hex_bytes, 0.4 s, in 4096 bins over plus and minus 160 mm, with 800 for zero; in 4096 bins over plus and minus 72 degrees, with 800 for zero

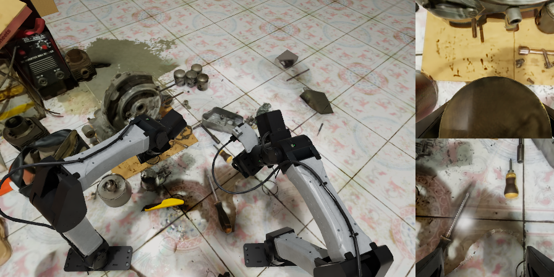R 122 648 372, -35 86 38, 73 0 68, 65. L -186 713 444, -35 84 42, 81 4 59, 58. Camera 875, 2 82 57, 100 -2 0

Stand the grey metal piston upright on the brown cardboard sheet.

8A949FBE49F585254778B70F6DDBC88338017F7D57
